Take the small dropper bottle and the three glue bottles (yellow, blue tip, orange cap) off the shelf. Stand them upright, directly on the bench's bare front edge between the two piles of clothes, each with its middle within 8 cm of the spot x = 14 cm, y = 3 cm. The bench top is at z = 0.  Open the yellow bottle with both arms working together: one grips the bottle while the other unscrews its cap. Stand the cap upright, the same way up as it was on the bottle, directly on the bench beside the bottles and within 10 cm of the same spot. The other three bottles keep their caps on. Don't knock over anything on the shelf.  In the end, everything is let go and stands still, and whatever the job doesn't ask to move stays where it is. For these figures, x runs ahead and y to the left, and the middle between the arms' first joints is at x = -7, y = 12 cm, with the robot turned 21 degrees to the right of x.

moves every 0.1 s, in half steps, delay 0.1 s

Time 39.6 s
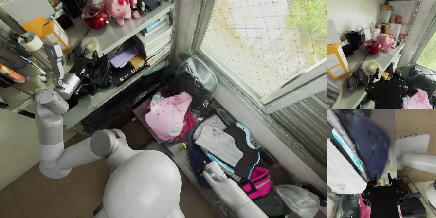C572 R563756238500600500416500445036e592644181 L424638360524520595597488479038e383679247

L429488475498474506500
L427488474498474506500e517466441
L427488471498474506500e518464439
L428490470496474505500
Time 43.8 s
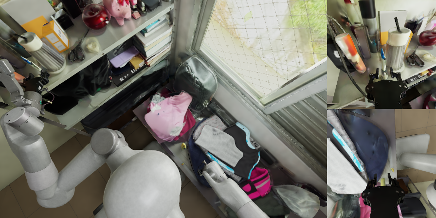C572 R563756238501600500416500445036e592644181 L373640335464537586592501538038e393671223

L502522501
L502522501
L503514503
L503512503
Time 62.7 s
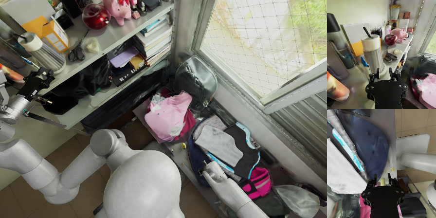C572 R563756238501600500416500445036e592644181 L384637337522523595597501477033e394677224

L484498500500494500500
L484496500
L487496500
L494498500
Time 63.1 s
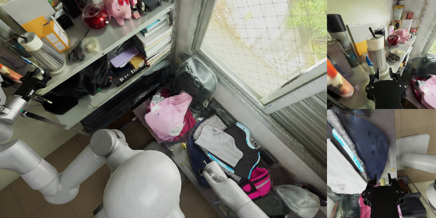C572 R563756238501600500416500445036e592644181 L380636336519523596598500480033e394677224

hold
hold
hold
L485498503500494500500
L470494504503490500500
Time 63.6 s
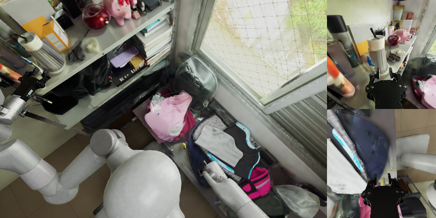C572 R563756238501600500416500445036e592644181 L379636337518523596598501482033e393677225

L461494508503490500500
L461494511503490500500
L470496511501492498500
L481498516
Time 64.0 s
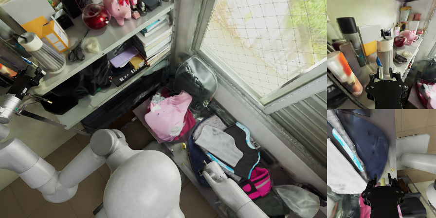C572 R563756238501600500416500445036e592644181 L372635338511521597599501488033e392676226

L489502519500496500500e493490505
L491502519e496490502
L495504515
L495502509
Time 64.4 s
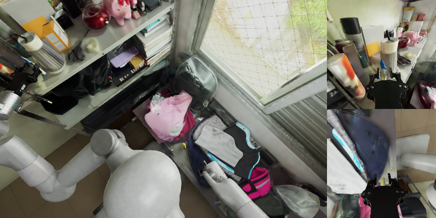C572 R563756238501600500416500445036e592644181 L371635342510521597599501490033e391675227

L499502510
L501502511
L504504514
L505504512
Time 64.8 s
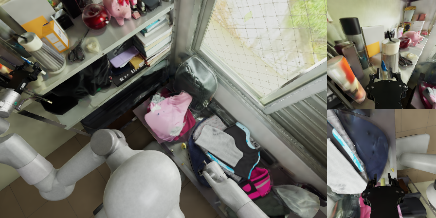C572 R563756238501600500416500445036e592644181 L370635344509520597600501491033e390675229

L505504507498500499466
L503504503498500499466
L503502500500500500477
L503502500500500500483
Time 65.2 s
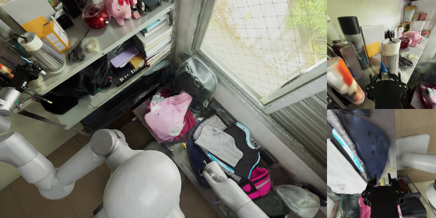C572 R563756238501600500416500445036e592644181 L371635345509521597600501491017e390675229

L500502500500500500483
L500502500500500500483
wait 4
L503490497
L507482495500502500490
L526478491500506500490
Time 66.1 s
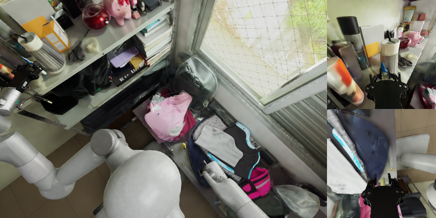C572 R563756238501600500416500445036e592644181 L372634344510521597599500490017e389675229

L546480490501510498490
L564484490500514500490
L570486489500516500490e507486482
L572490491502516501490e509486481
